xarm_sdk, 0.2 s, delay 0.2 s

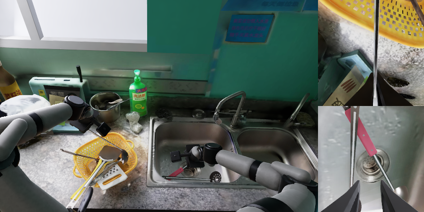R 498 -139 140, 26 16 -95, 95 14 29, 27. L 534 319 314, 25 27 -93, -89 44 -12, 4. Camera -88 23 978, 76 -2 -65, 1 -100 3
right.set_servo_cartesian([498.2, -138.7, 140.1, 163.1, -6.8, 100.7])
right.set_gripper_position(255)
left.set_servo_cartesian([534.0, 318.8, 313.8, -172.9, 20.3, -113.6])
left.set_gripper_position(34)

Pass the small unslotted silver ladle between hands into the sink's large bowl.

right.set_servo_cartesian([500.7, -96.2, 257.3, 136.3, 3.5, 112.2])
right.set_gripper_position(264)
left.set_servo_cartesian([508.7, 278.5, 361.3, -175.1, 7.4, -99.2])
left.set_gripper_position(0)
